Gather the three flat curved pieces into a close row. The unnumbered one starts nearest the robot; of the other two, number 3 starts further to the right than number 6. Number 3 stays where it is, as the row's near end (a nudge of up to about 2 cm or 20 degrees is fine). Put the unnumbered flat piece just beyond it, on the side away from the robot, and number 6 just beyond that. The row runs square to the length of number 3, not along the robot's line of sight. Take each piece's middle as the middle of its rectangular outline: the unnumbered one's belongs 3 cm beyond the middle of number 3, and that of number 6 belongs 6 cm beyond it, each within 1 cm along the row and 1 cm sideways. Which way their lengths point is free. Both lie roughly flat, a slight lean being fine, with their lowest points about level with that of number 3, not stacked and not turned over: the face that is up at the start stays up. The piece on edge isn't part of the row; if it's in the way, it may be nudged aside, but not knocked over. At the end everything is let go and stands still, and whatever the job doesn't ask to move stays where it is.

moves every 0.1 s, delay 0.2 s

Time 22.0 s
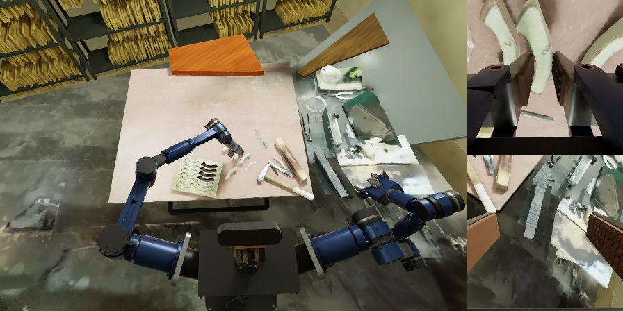C563 R632750342499581559578464552074 L506824416520594528419500559018

L501509499
L501507498
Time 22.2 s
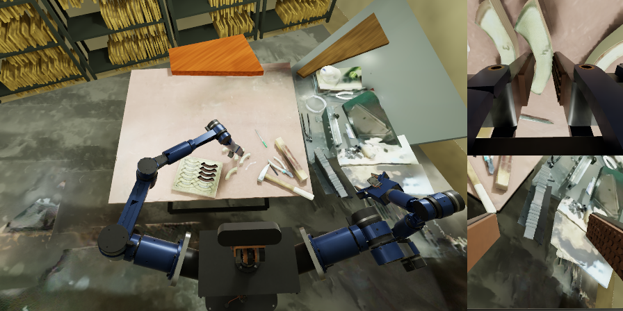C563 R632750342499581559578464552074 L506826416520594528419500559018

L501505498
L501504499
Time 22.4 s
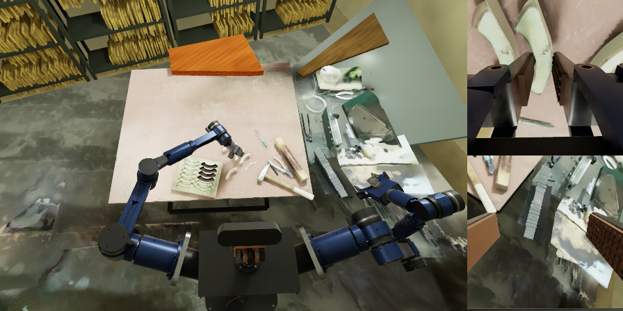C563 R632750342499581559578464552074 L506828416520594528419500559018

L501502500500500500514
L501501499500500500506
